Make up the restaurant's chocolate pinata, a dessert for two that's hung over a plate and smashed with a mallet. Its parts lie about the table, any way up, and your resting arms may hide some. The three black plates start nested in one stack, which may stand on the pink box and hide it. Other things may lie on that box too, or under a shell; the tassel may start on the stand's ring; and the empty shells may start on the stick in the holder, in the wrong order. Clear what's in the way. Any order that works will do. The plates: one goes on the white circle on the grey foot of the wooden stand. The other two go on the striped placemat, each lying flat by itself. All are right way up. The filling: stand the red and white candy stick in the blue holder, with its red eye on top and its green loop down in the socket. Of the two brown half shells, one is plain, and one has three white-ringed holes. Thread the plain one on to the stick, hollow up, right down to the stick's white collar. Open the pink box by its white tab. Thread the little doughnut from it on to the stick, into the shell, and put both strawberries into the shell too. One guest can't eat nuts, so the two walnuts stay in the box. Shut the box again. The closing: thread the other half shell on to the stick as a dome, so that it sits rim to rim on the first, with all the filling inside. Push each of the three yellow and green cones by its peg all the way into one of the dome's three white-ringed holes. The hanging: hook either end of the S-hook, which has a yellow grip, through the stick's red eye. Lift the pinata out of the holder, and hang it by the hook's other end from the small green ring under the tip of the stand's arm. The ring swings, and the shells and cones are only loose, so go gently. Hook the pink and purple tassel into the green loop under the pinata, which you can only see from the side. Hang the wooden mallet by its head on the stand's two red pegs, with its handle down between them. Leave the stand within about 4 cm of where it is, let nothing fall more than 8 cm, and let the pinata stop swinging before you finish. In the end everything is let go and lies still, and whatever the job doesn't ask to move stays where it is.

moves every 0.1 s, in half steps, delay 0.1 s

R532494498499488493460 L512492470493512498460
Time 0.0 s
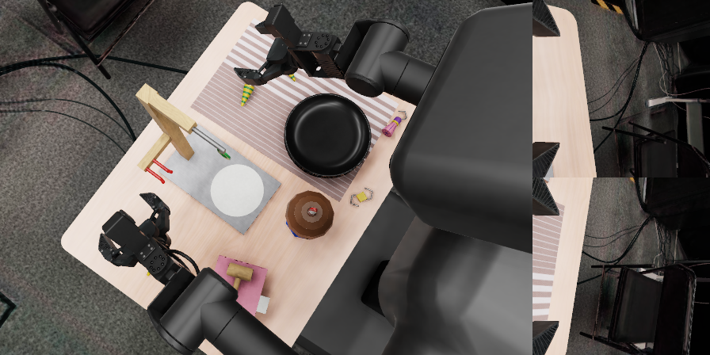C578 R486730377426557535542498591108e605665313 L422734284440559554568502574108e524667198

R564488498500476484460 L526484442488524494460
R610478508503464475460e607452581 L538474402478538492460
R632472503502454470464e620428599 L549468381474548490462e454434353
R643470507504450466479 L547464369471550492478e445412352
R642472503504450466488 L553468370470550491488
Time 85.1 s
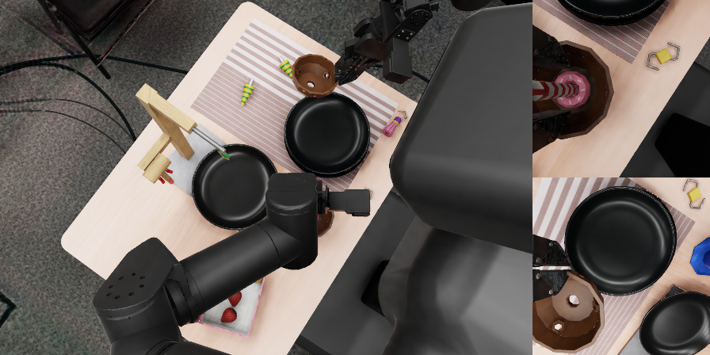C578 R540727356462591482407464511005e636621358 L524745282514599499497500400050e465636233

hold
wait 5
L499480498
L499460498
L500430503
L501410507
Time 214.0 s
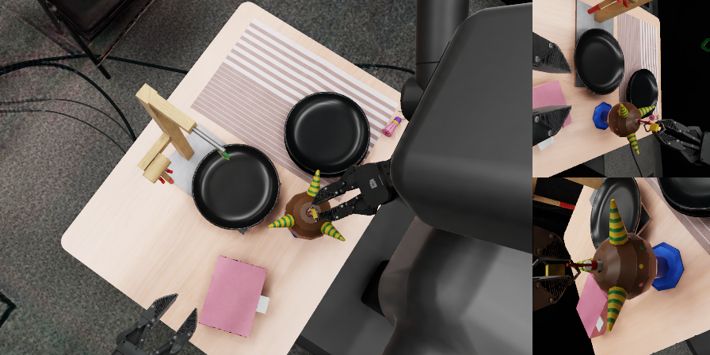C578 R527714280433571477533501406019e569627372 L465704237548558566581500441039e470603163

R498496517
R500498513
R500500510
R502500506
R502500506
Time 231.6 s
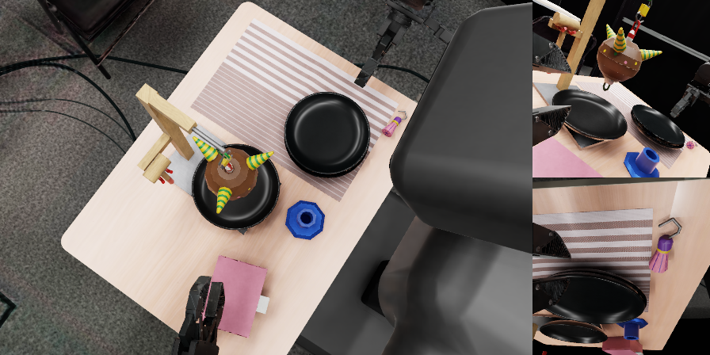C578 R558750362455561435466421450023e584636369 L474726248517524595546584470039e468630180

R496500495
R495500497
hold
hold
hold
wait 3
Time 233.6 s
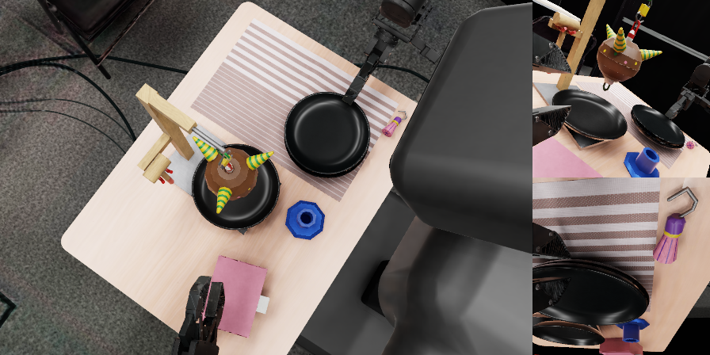C578 R551755353455560434466420450023e580637367 L474726248517524595546584470039e468630180

hold
R508500504
R509500505
R509500505
R507500505
R507500505
R508500507
R508500504
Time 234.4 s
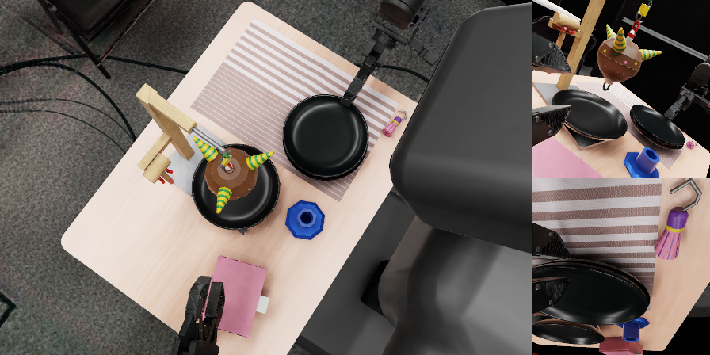C578 R550755352455560434466420450023e580637368 L474726248517524595546584470039e468630180

R508500504
R508498504
R508498504
R508500504
R509500505
R509500505
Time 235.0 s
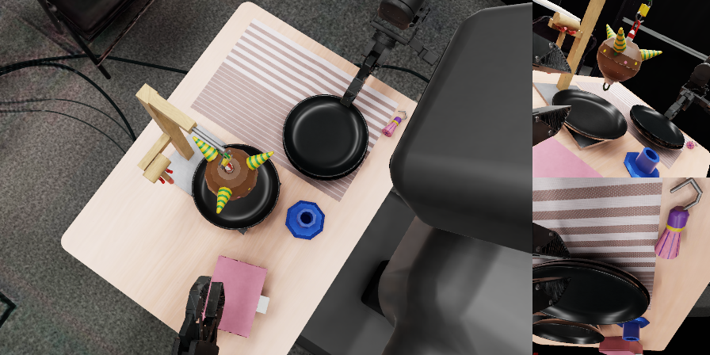C578 R550755352455560434466420450023e580637368 L474726248517524595546584470039e468630180

R509500505
R509500505
R509500505
R509500505
R507500505
R504500502
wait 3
R502500503
hold
hold
R501498502500500500477
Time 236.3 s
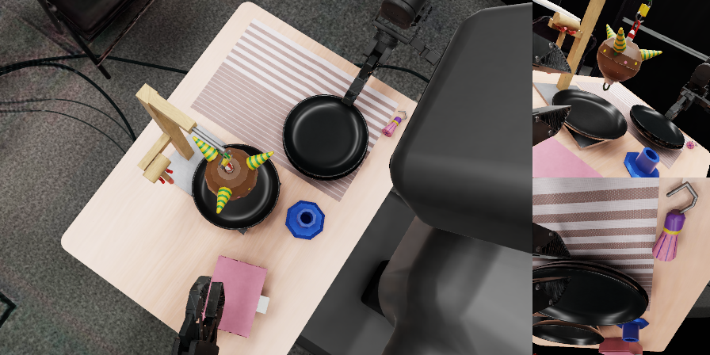C578 R551755352455560434466420450023e580637368 L474726248517524595546584470039e468630180

R501498502500500500477
R500500503500500500486
hold
hold
R496498495
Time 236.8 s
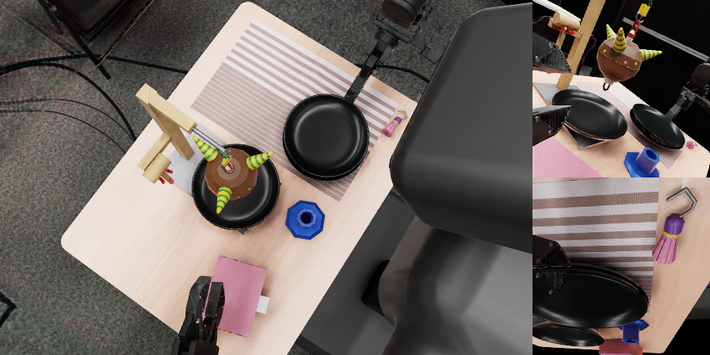C578 R552755353455561435466421450004e581637368 L474726248517524595546584470039e468630180

R496498495
R496498495
R496498498
hold
hold
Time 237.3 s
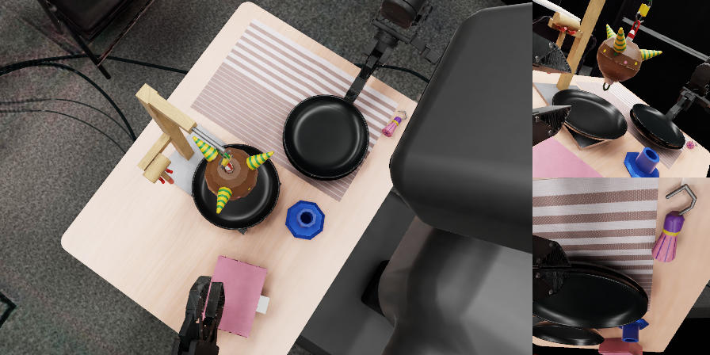C578 R551755353455561434466421450004e581636368 L474726248517524595546584470039e468630180

hold
R497492500
R499484498
R501470502
R501462504
R497466505
R497474505
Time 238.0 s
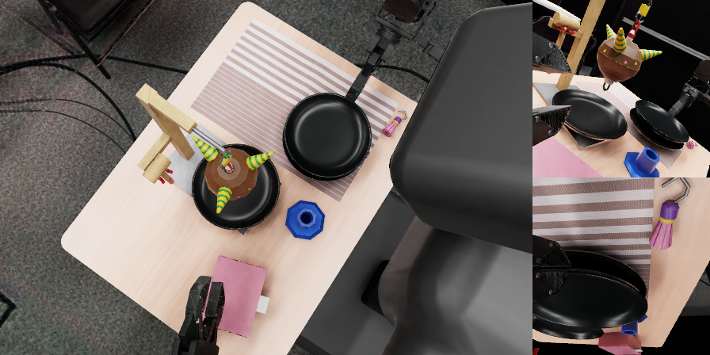C578 R551749352456561434466420450004e582630372 L474726248517524595546584470039e468630180

R500486503
R500494503
hold
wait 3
R492500506500510500497
R481500512500518500497
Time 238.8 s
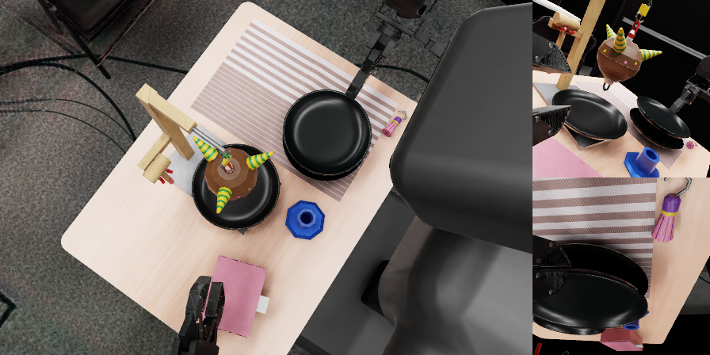C578 R551747353455561435465420450004e583627374 L474726248517524595546584470039e468630180

R467498516500528500497
R460498516500536500497
R456498519498538501497
R458498520498538501497
R458500520500538500497
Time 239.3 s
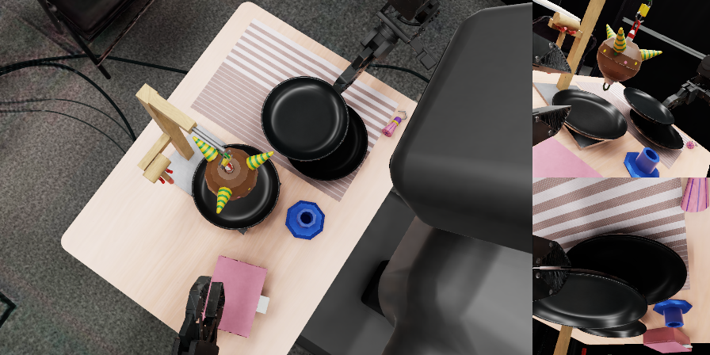C578 R542747358439561450453421461004e587625375 L474726248517524595546584470039e468630180

R458498518498536501497
R455496517498536501497
R456498519500538500497
R456498519498538501497
R458498518498536501497
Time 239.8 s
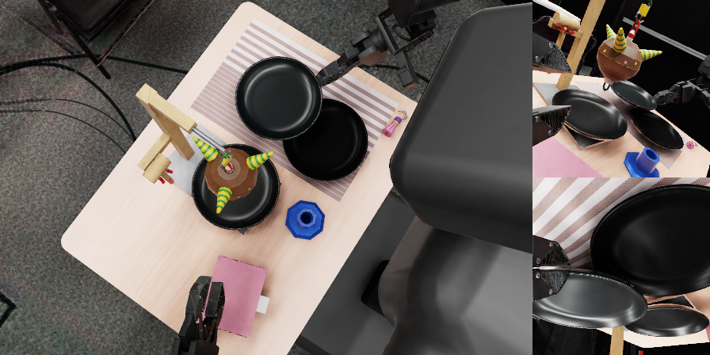C578 R531747363426561474442421479004e592624375 L474726248517524595546584470039e468630180

R461504518498536501497
R464508516498538501497
R473522508500536500497
R479532496498532501497
R482530484497520502497
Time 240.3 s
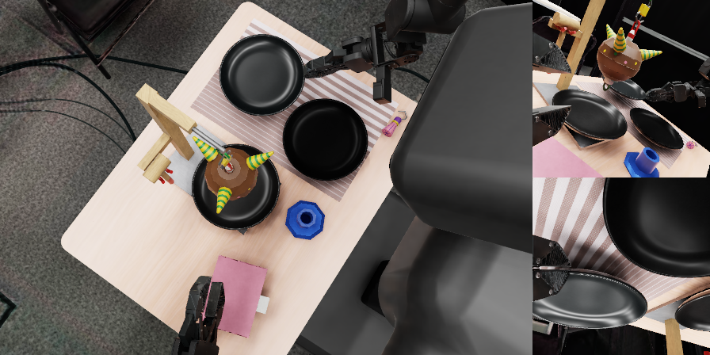C578 R524750371421561501439421499004e594627374 L474726248517524595546584470039e468630180

R482520481497510502497
R488510491
R488502491
R490500490
R488500491
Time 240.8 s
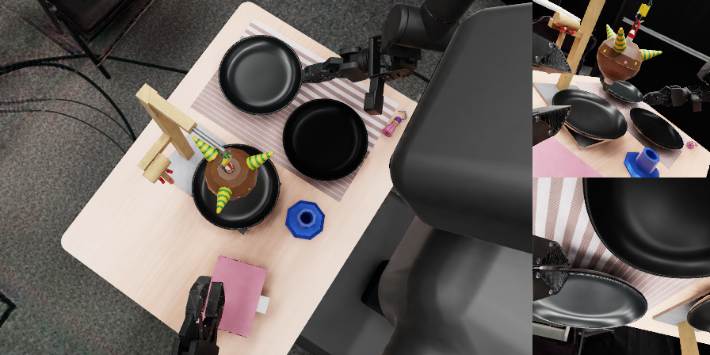C578 R523753370421561507439421504004e592631372 L474726248517524595546584470039e468630180

R488500491
R489500489
R489500489
R489500489
R489500489
R489500489
R491500492
R492500493
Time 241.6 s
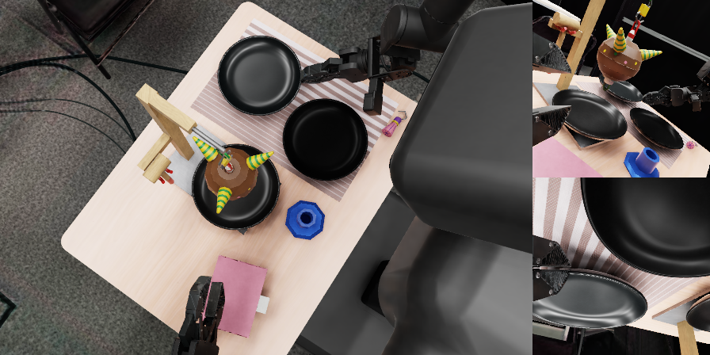C578 R523753369421561507439421504004e592631372 L474726248517524595546584470039e468630180

R492500493
R495500497
R496500495
R496500495
hold
hold
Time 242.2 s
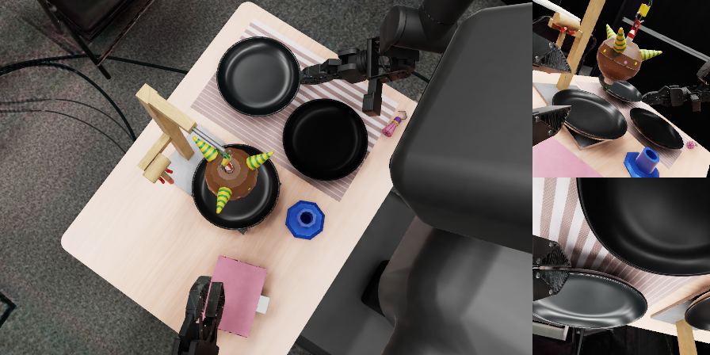C578 R522753369421561506439421504004e592632371 L474726248517524595546584470039e468630180

R497510500
R498518501
R501524502
R503524500
R503518500
R501512502
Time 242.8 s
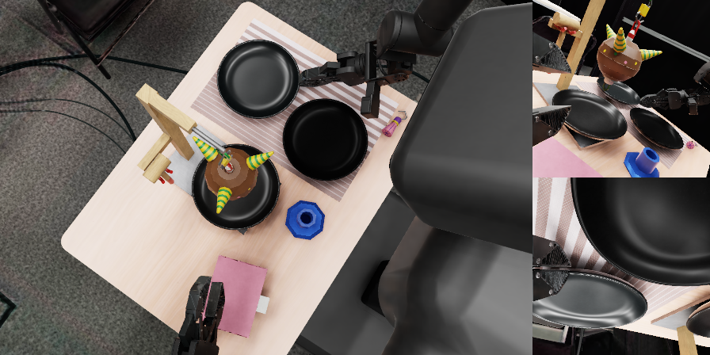C578 R522757369421560506440420504004e590635369 L474726248517524595546584470039e468630180

R501508502
R503506500
R503504500
R503504500
R503504500
R503504500
R504502499
R504502499
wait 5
R503502500500500497521
